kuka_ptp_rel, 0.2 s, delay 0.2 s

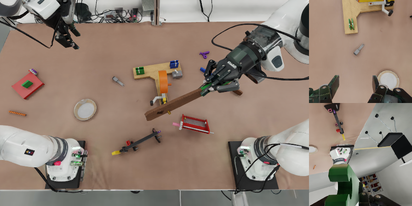R joints 38 -39 -3 -144 61 100 98, 155 -132 492, -50 73 -47, -87 -40 30, 10. L joints -17 -24 -1 -126 -10 109 71, 426 358 418, 6 -18 -98, -99 -10 -4, 61. Camera -53 19 934, 35 1 -94, 0 -100 -1

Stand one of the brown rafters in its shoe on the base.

R: PTP_REL {A1 -0.20, A2 -0.13, A3 0.14, A4 -0.08, A5 0.32, A6 -0.02, A7 0.12}
R: GRIP(0.0)
L: PTP_REL {A1 -0.01, A2 0.00, A3 0.00, A4 0.00, A5 0.00, A6 0.00, A7 -0.11}
L: GRIP(61.2)
